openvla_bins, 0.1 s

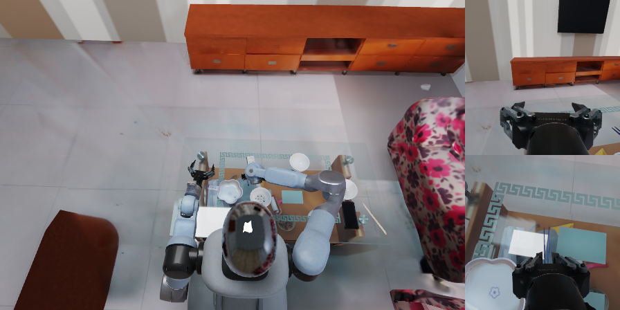R 90 136 1493, -6 20 98, 99 -12 8, 21. L -155 37 1391, 18 -69 70, 98 18 -8, 103. Camera 1384, 1 -48 -88

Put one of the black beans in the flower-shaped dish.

128 128 128 128 128 128 54 128 128 128 128 128 128 255
